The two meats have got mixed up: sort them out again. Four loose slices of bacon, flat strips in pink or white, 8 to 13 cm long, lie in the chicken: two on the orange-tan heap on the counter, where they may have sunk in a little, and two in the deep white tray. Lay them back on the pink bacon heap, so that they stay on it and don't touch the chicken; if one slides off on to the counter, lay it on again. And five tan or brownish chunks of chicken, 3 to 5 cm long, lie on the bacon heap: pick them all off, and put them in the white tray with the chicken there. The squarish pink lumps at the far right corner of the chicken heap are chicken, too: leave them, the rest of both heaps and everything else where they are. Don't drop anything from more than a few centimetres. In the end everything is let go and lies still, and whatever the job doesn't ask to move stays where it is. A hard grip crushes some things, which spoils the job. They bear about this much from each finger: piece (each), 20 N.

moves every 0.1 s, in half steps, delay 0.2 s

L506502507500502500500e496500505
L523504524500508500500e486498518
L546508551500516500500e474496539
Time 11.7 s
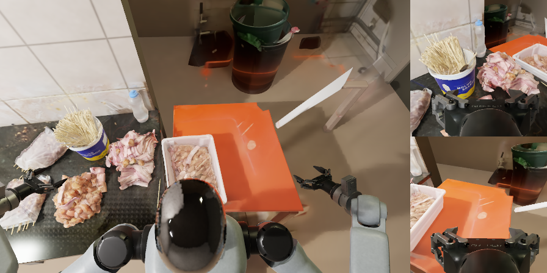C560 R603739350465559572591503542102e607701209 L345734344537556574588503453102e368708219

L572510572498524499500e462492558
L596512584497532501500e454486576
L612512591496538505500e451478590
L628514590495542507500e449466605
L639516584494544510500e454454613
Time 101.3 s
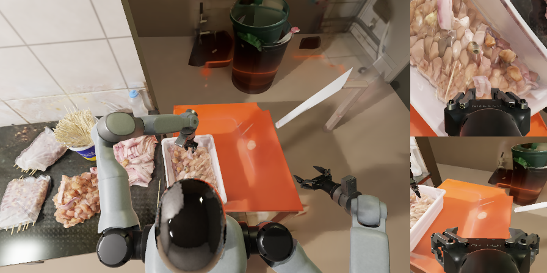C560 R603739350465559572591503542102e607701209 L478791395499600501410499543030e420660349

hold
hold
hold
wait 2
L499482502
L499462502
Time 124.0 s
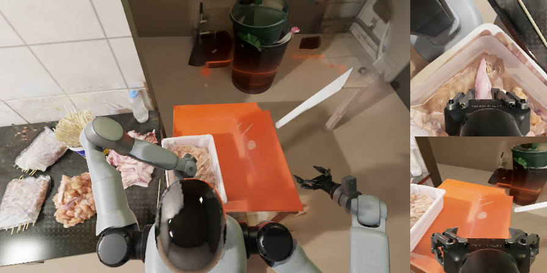C560 R603739350465559572591503542102e607701209 L477800345500600501416499554032e410662347

L500484500
L500476500
L500456500
L500438500
L501458503
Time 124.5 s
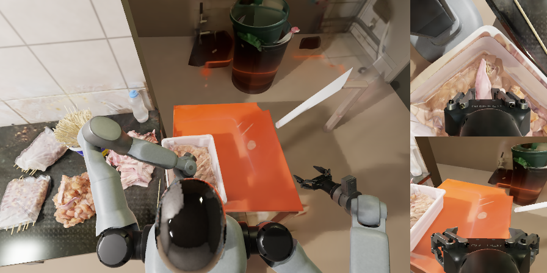C560 R603739350465559572591503542102e607701209 L477796345499600500416499554031e409660346

L502488501
L499502497
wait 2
L498484499
L498466499
L488450513501492498500
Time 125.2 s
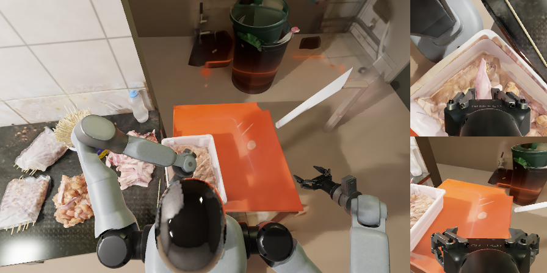C560 R603739350465559572591503542102e607701209 L477789345499600500416499554031e406654343

L477446519500484500500
L465444529502472501500
L461442532503466499500
L446442543503464499500
L437442548502464501500
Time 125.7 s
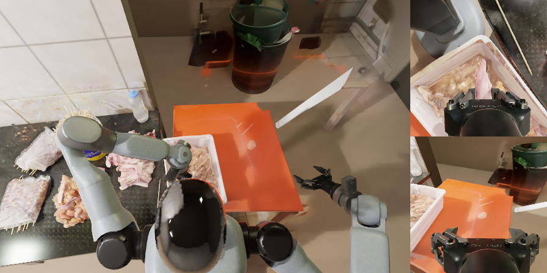C560 R603739350465559572591503542102e607701209 L471776348499600500409500541031e400646336

L445456547502464501500e466472456
L456470540502464501500
L459480533500464500500
L463484533501462498500
L457484537502462501500
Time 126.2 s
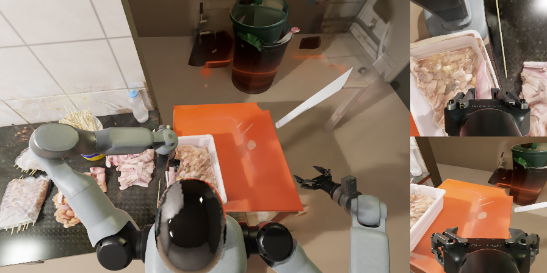C560 R603739350465559572591503542102e607701209 L458765357499600500400499509031e390640325

L452484539502462501500
L451484543502462501500
L449484540502462501500
L449484542502462501500
L449484542500462500500
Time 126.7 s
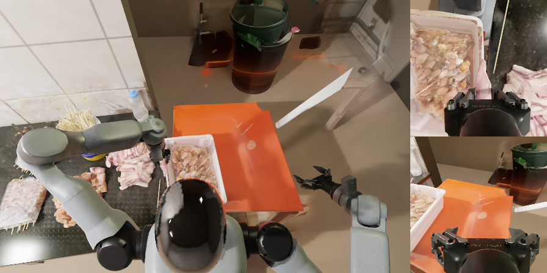C560 R603739350465559572591503542102e607701209 L448762364500600499402499479031e385639320

L449484542500462500500
L448482544503460499500
L447482541502460501500
L448484539502462501500
L449484542502462501500
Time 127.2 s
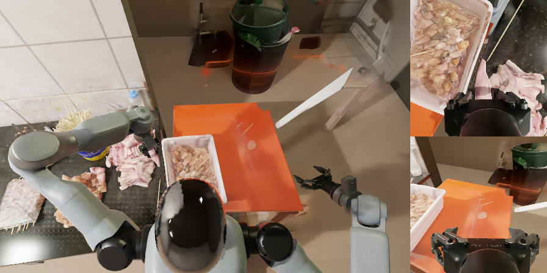C560 R603739350465559572591503542102e607701209 L435758374500600499417499444031e380640316

L447484541502462501500
L447482541502462501500
L447482541500462500500
L447482541502462501500e507490499
L445486540502460501500e509488499
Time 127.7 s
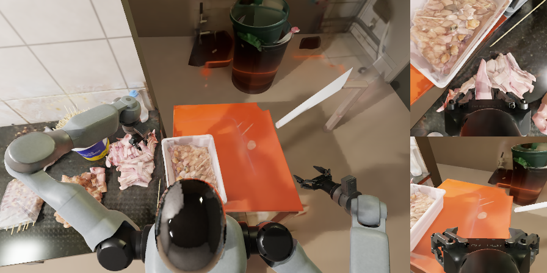C560 R603739350465559572591503542102e607701209 L422754383500600499440499420031e378640314

L445484540502462501500
L446482543502462501500
L453486535502462501500
L458492528499462502500
L466498525500466500500e515492510
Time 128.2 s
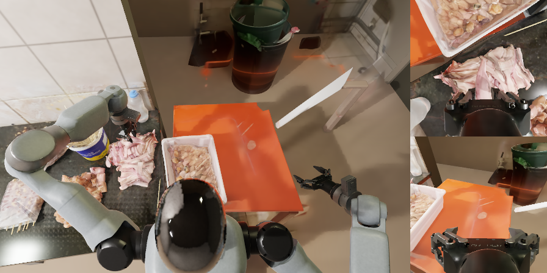C560 R603739350465559572591503542102e607701209 L410750392501600500471500404031e379640315

L467500523502468501500e517492511
L464510524501480503500
L467518528501494503500
L479516515
L488518508
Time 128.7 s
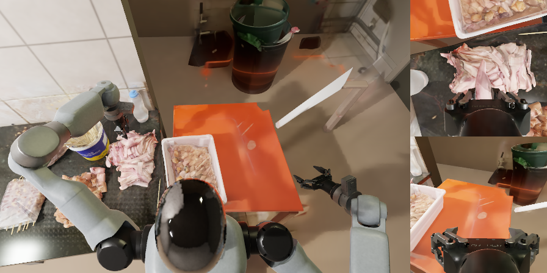C560 R603739350465559572591503542102e607701209 L402751397501600499495499400031e381640317

L496524505
L497528503
L497522501
L496518500
L496516500
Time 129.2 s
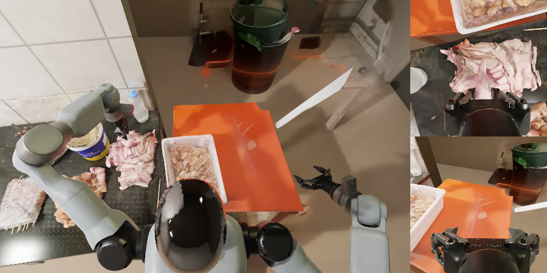C560 R603739350465559572591503542102e607701209 L401756399500600500495500400031e381642319

L496516500
L496516500
L496516500
L496512500
L496506500e506496502
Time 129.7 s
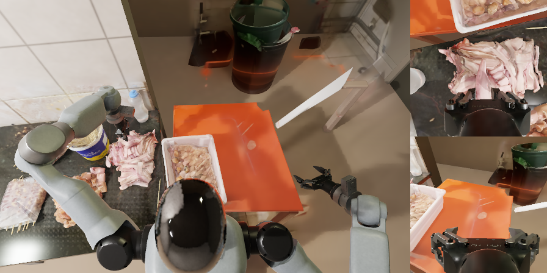C560 R603739350465559572591503542102e607701209 L401759399500600500495500400031e381644321

L497502501e506494502
hold
L499498504
hold
hold
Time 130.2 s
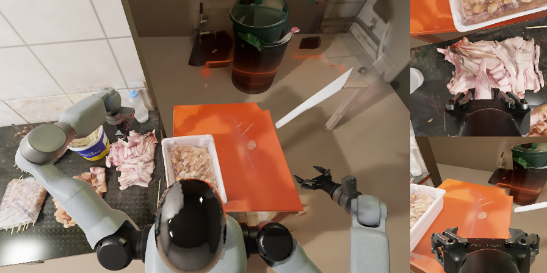C560 R603739350465559572591503542102e607701209 L400761399500600499495499400031e382644321

L499504502
L499510502
L500512500
L500514500
L499514502
L500512500
L500512500
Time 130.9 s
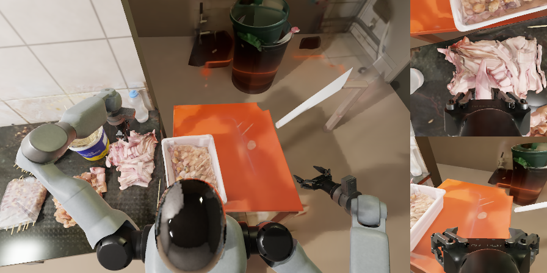C560 R603739350465559572591503542102e607701209 L400763399500600500495500400031e382644322

L499514502
L500514500
L499506502500500500514
L501500503500500500514
L502498501500500500510
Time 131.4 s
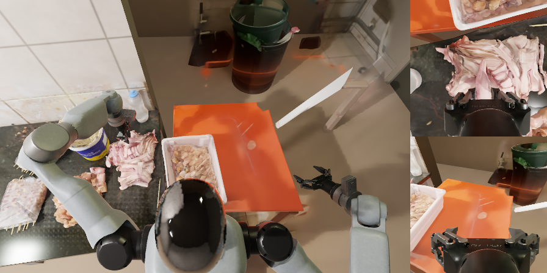C560 R603739350465559572591503542102e607701209 L400765399500600500495500400031e382645323

hold
L500494500
L500488500
L500490500
L500490500
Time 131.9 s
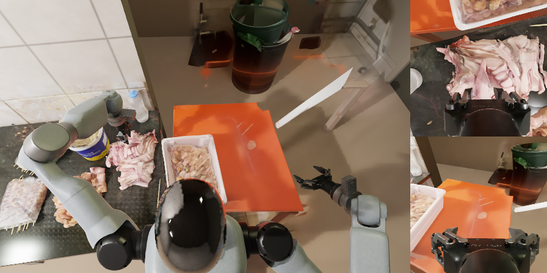C560 R603739350465559572591503542102e607701209 L400765399500600500495500400044e382645323

L501488498
L502486501
L501492498
hold
hold
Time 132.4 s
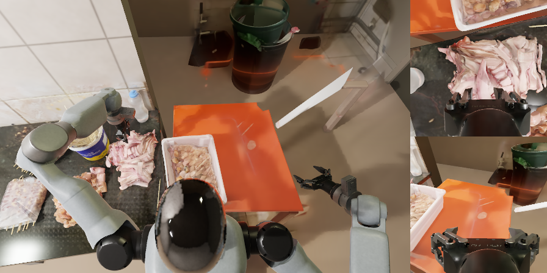C560 R603739350465559572591503542102e607701209 L400762400500600500495500400044e382644322

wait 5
L500480500
L498462499
L484462485
L472474467
L460490449500488500500
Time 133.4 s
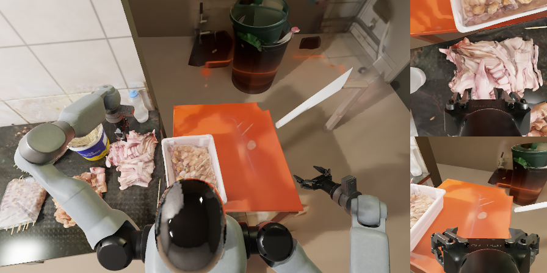C560 R603739350465559572591503542102e607701209 L400757399500600500495500400044e382642319

L459498442500476500500
L467502454500480500500
L469502455500484500500
L461502448500484500500
L455504441500484500500
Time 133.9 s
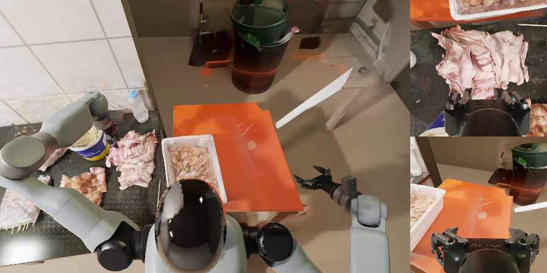C560 R603739350465559572591503542102e607701209 L391754388500600500507500400044e374640309

L474504464500490500500
L475502466500490500500e489494468
L463500453500486500500e483496452
L454504443500482500500
L474504464500490500500
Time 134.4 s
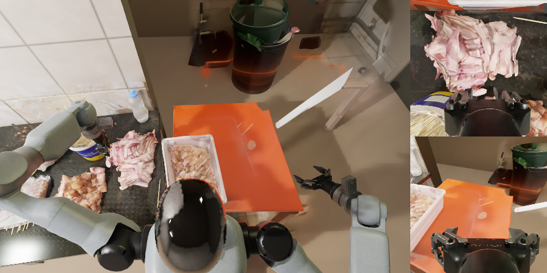C560 R603739350465559572591503542102e607701209 L382754376500600500521500402044e367641295

L476502464500490500500
L464502451500486500500
L456506439498482499500e492494445
L474504464498490499500e505482472
L470500467499490502500
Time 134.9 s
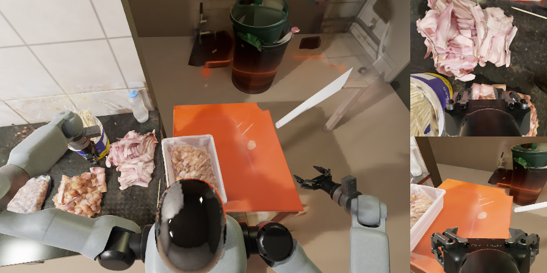C560 R603739350465559572591503542102e607701209 L374754365500600501532501405044e362643283

L460500454501484503500
L454504443500482500500
L476504464500490500500e509482473
L473502465500490500505e515474478
L459500451499486502505
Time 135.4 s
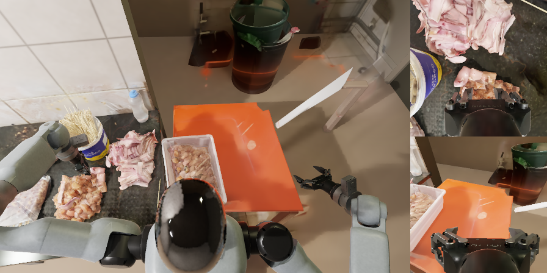C560 R603739350465559572591503542102e607701209 L364755352501600500545500411044e362640271

L450502441499482502500
L473500465500490500500
L472500467500490500500
L461500452500484500500e521472474
L450502441499482502500e526466472
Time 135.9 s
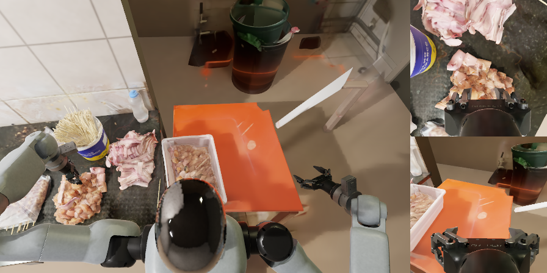C560 R603739350465559572591503542102e607701209 L356755342501600500554499416049e365636264

L467500463501490503500
L471502465499488502500
L464500455500484500500
L459500451500484500500
L466498467501488503500
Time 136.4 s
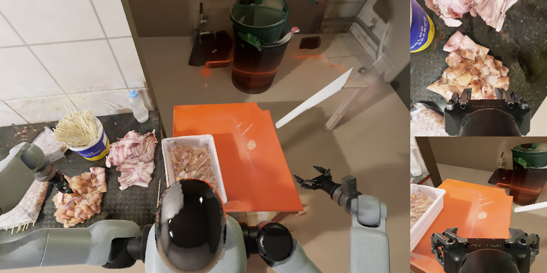C560 R603739350465559572591503542102e607701209 L349755332501600500563499423049e368632258

L472498474501490503500
L476498475499492502500e511488494
L477500478499494502500e510488497
L479500483501494503500
L483500484
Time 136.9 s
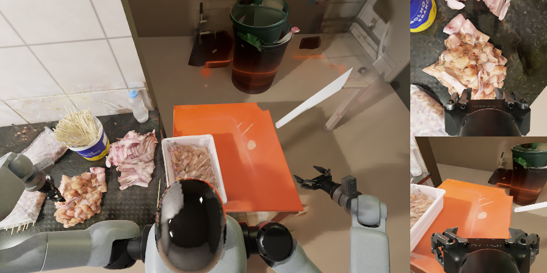C560 R603739350465559572591503542102e607701209 L342756322501600500571499430049e371630254

L485496490
L487498490500496500500
L485498490
L486498488
L487498490499496502500
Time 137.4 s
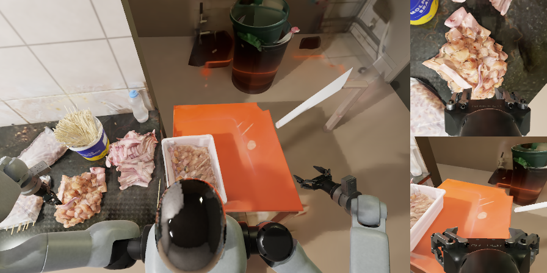C560 R603739350465559572591503542102e607701209 L339756319501600500573499432049e372629253

L490496494
L493498497
L494498498
L494498498
L494498500
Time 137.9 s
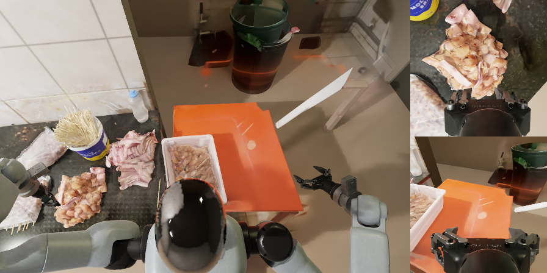C560 R603739350465559572591503542102e607701209 L338756318501600500574499433049e372629252

L494498500
L496498499
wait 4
L499516504496502494494
L499530508491502490494
L497542514488502487482
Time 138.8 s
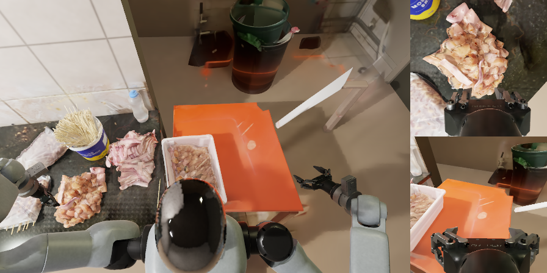C560 R603739350465559572591503542102e607701209 L337756317501600499575499433048e371629253

L494540515487502484485
L493534512488500487491
L491526511494500493495
L494522509
L499520504
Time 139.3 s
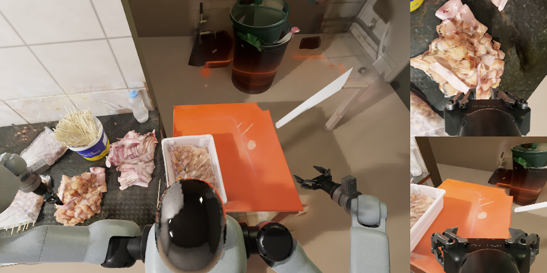C560 R603739350465559572591503542102e607701209 L338765319513599489573483434030e363638263

L500518504
L500516504
L500514504498500499500
L499514504
L499514504
